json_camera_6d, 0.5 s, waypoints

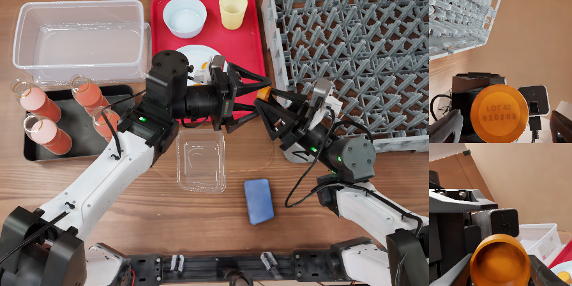R 96 -83 678, -78 -62 -4, 44 -60 67, 39. L 83 -85 667, 97 -10 22, 11 -63 -77, 69. Camera 890, 0 -30 -95
{"right": {"position": [0.096, -0.083, 0.678], "rotation": [0.438, -0.508, -0.742, 0.443, -0.596, 0.670], "gripper": 0.039}, "left": {"position": [0.083, -0.085, 0.667], "rotation": [-0.216, -0.767, 0.604, 0.106, -0.634, -0.766], "gripper": 0.069}}

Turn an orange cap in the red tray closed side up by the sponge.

{"right": {"position": [0.095, -0.083, 0.677], "rotation": [0.436, -0.508, -0.743, 0.441, -0.599, 0.668], "gripper": 0.034}, "left": {"position": [0.082, -0.086, 0.674], "rotation": [-0.240, -0.758, 0.607, 0.113, -0.643, -0.758], "gripper": 0.068}}
